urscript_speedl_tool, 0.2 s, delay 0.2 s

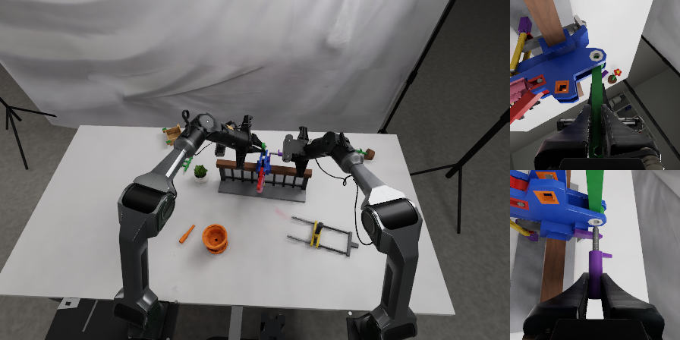R 111 754 589, -47 76 44, 11 -45 89, 14. L 17 692 569, 74 64 21, 14 -45 88, 11. Camera 910, 0 82 57, 100 0 0

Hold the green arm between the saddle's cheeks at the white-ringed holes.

speedl(in_tool([0.016, 0.000, 0.012, 0.00, 0.00, 0.00]), a=5) # right
rq_move(255) # right
speedl(in_tool([0.000, 0.000, 0.000, 0.00, 0.00, 0.00]), a=5) # left
rq_move(255) # left
